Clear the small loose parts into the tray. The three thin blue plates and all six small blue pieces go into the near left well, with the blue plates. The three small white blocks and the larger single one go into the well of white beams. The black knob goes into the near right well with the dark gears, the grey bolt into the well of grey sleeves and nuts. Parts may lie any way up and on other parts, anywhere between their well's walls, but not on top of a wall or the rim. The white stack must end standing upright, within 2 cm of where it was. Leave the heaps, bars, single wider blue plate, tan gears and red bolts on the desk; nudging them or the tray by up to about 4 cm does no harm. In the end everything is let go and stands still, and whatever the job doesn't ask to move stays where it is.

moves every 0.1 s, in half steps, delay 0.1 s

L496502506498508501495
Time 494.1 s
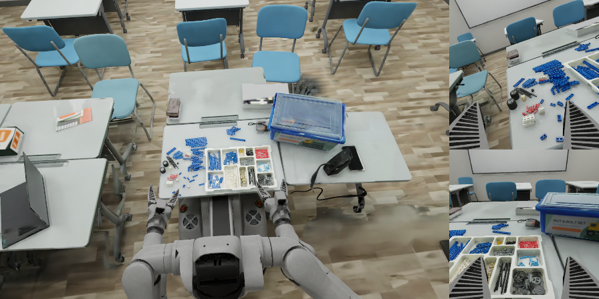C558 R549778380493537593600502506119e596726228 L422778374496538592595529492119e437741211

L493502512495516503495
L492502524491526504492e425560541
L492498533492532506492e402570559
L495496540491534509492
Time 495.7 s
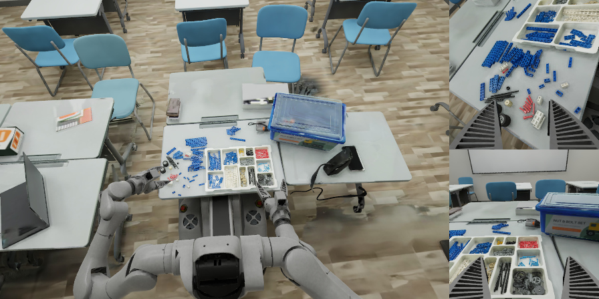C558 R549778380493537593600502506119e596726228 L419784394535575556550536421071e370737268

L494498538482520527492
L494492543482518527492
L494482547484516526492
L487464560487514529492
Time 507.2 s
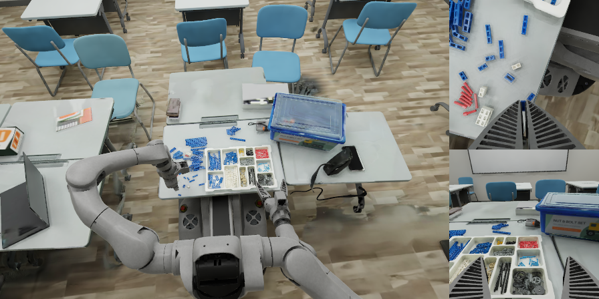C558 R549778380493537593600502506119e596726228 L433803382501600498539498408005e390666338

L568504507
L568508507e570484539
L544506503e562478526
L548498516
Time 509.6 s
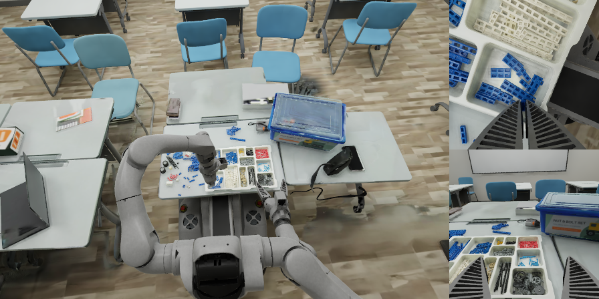C558 R549778380493537593600502506119e596726228 L476810388499600498543499410005e433666355

hold
hold
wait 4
L500500500500500500514
L502500499500500500511
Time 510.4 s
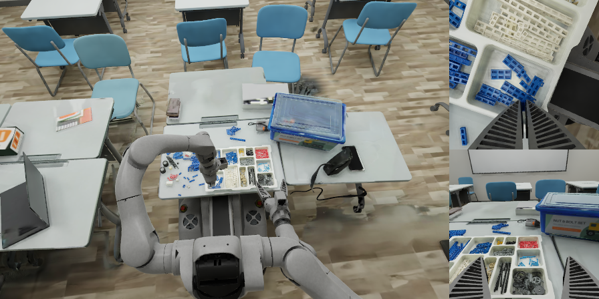C558 R549778380493537593600502506119e596726228 L476810389499600498543499410007e433665355

L502500499500500500506
L500500500
hold
hold
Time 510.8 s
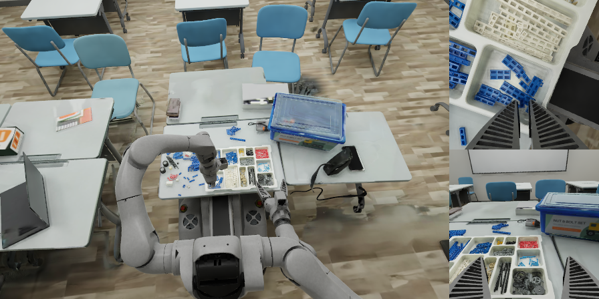C558 R549778380493537593600502506119e596726228 L476810389499600498543499410015e433665355

L498486501
L498470501
L486464507
L473464518
L452478535503498501500
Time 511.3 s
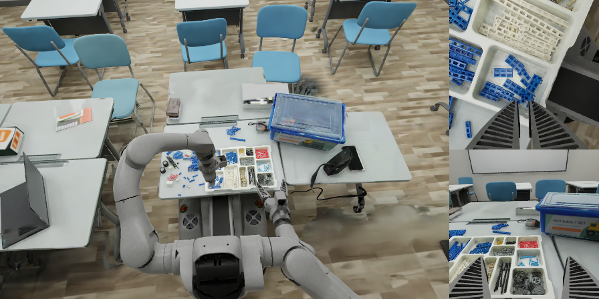C558 R549778380493537593600502506119e596726228 L475805390500600498543498410015e432663354

L441490542
L448498534
L451498537
L449500541500498500500
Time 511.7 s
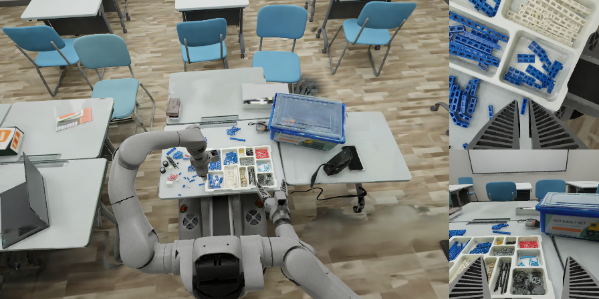C558 R549778380493537593600502506119e596726228 L465803396499600498543499410015e427662353

L450500538
L465500528
L474508519
L478516518
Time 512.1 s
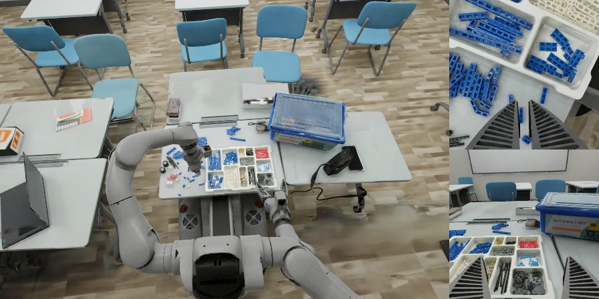C558 R549778380493537593600502506119e596726228 L457803402499600498544499410015e424663353

L480520514
L485516510
L488514508
L489510505
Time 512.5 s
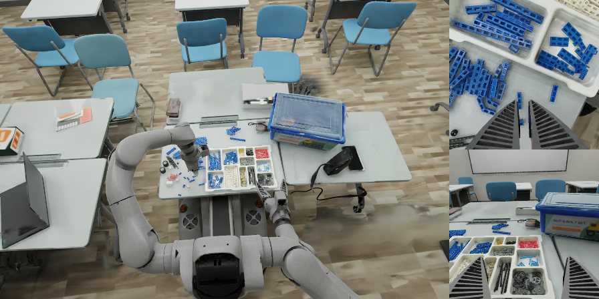C558 R549778380493537593600502506119e596726228 L454806405499600498544499410015e423665354

L495510503
L496512502
L496514502
L496514502
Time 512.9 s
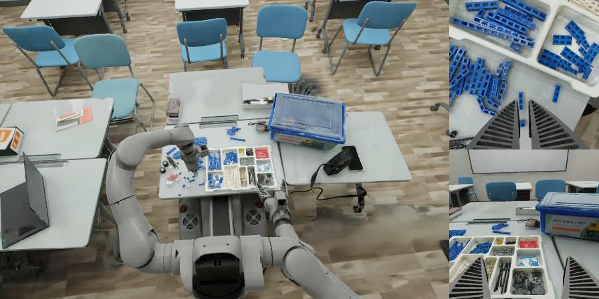C558 R549778380493537593600502506119e596726228 L453808405500600498545498411015e423666354

L496514502
L496510502
L496506502
L497502504
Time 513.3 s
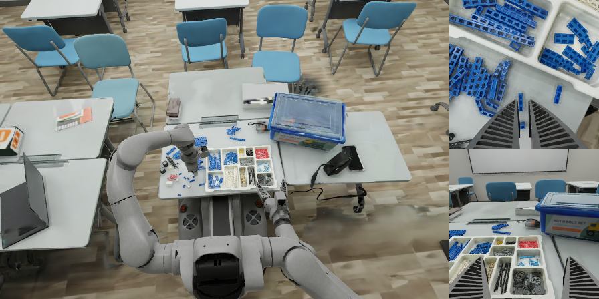C558 R549778380493537593600502506119e596726228 L453809405500600498545498411015e423667355

L497502504
hold
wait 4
L498508501
L498516501
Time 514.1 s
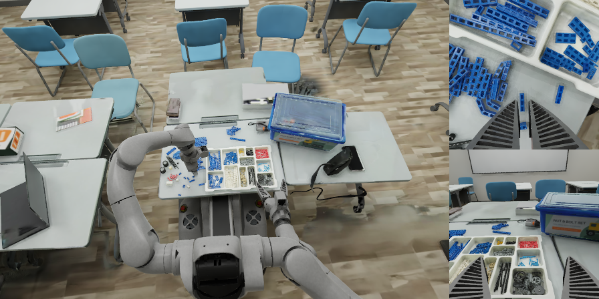C558 R549778380493537593600502506119e596726228 L453810406499600498544499410015e423667355

L500520500
L500520500
L500516500
L500514500
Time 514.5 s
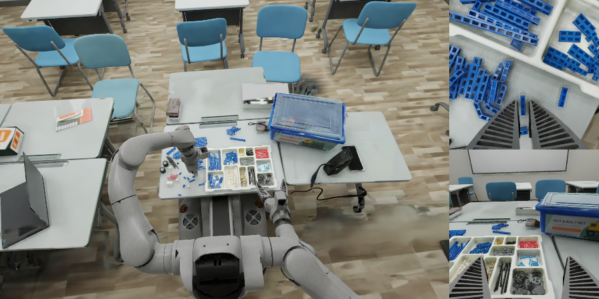C558 R549778380493537593600502506119e596726228 L452813406499600498544499410015e424669356

L500510500
L497506499
L498504501
hold
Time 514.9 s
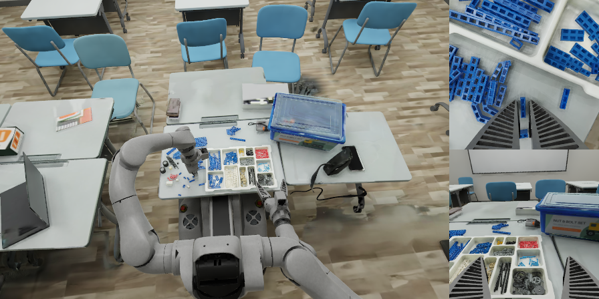C558 R549778380493537593600502506119e596726228 L452815406499600498544499410015e424670356

L500502500500498500495
L500502500500498500495
L501502497500498500495
L502500495499500498495
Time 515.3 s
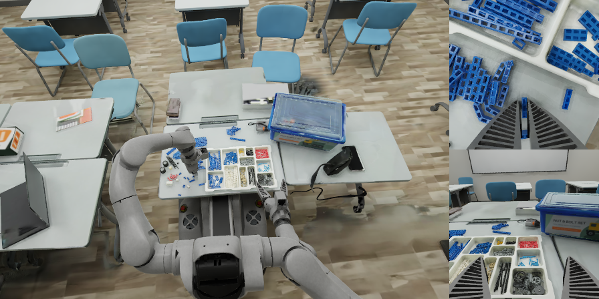C558 R549778380493537593600502506119e596726228 L452815406499600499545500411009e424671357

L502500495497500499495
L504500494497500499495
hold
hold
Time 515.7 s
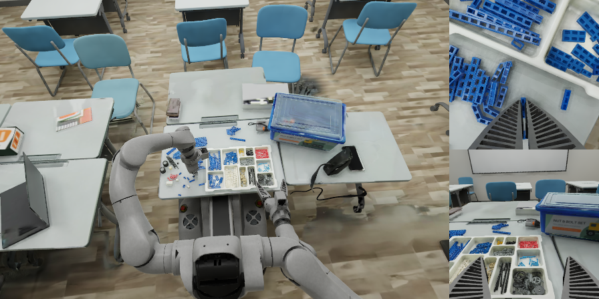C558 R549778380493537593600502506119e596726228 L453815406500600498545499411005e424671357

L499492498500500500509
L499482498
L499460498500496500500
L504442498500492500500
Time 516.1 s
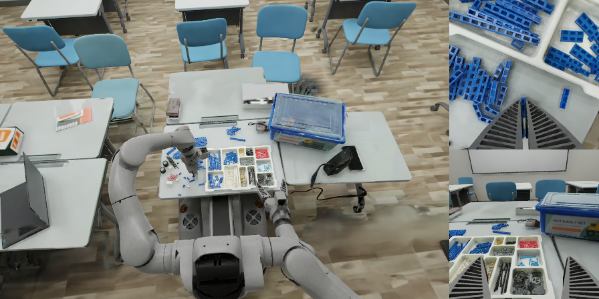C558 R549778380493537593600502506119e596726228 L452813406499600498545499411005e424669356

L533448495500488500500
L558462491500486500500
L558476491500488500500
L559490489500488500500
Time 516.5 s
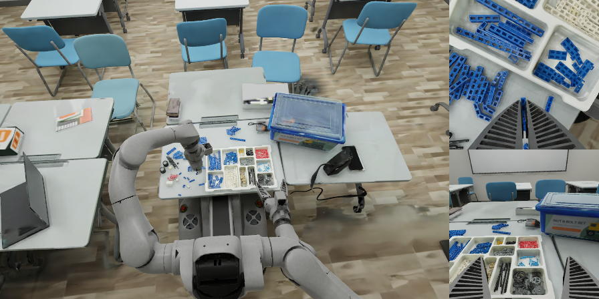C558 R549778380493537593600502506119e596726228 L460804405500600499552499415005e427665355

L561498488498488501500
L556502488498490501500
L539502490498494501500
L529510490498494501500e539498499
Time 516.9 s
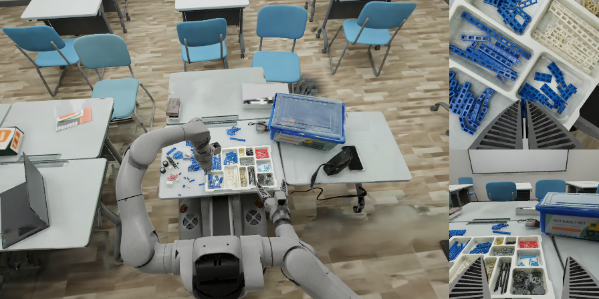C558 R549778380493537593600502506119e596726228 L471804404500600499558499419005e434666356

L525516492500494500500e538500499
L525512501502496499500
L520510499
L514512497500496500500
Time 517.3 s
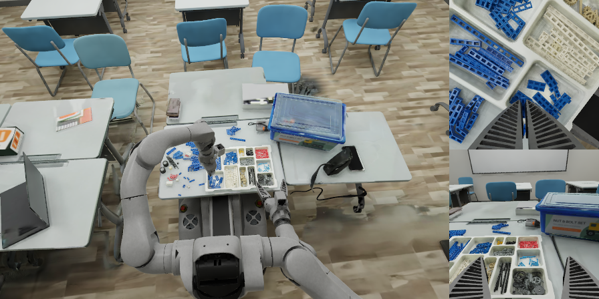C558 R549778380493537593600502506119e596726228 L475806403500600499561499421005e440667356

L511510495
L507510496
L505510497
L503510496e513500498
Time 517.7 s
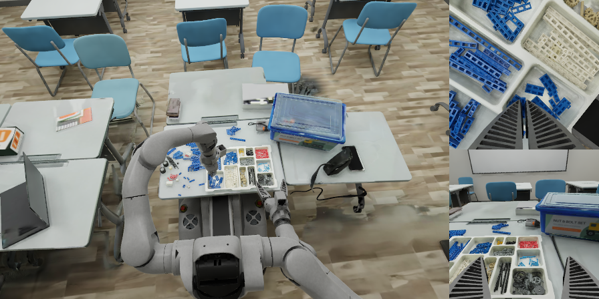C558 R549778380493537593600502506119e596726228 L476808403499600499562500421005e441669356

L503510496e514500497
L508506498499498498500
L507502496
L505500497
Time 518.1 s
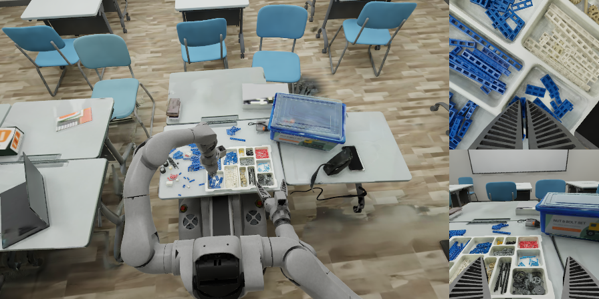C558 R549778380493537593600502506119e596726228 L476810403499600499562499422005e443669356

L504500498
L503500496
L503500496
L503500496
L503500496
L503500496
L503500496
L503500496
hold
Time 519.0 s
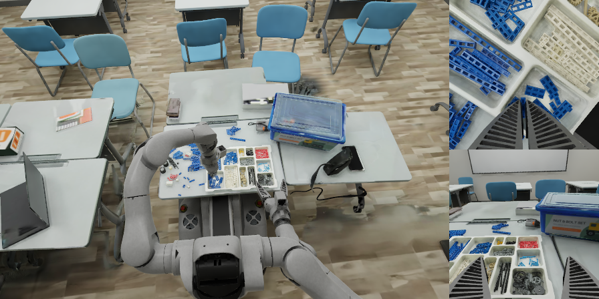C558 R549778380493537593600502506119e596726228 L477810402500600498563499422005e443669356

hold
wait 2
L500500500500500500514
L500500500500500500511
L500500500500500500506
